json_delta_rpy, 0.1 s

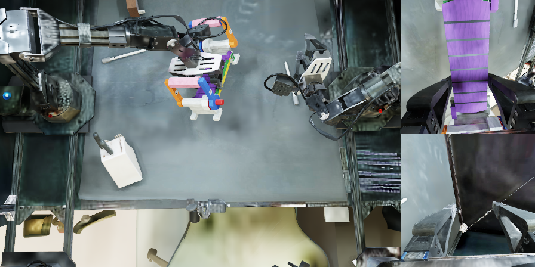R 105 -248 190, 95 16 -26, 27 -7 96, 62. L 14 6 128, -22 -44 -87, -15 -87 48, 54. Camera -291 28 1039, 18 1 -98, -1 -100 -1

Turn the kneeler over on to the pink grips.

{"right": {"grip": 1.00}, "left": {"position": {"x": 1.5, "y": 1.0, "z": 7.5}, "rotation": {"roll": -3.2, "pitch": 2.2, "yaw": -1.7}, "grip": 0.20}}
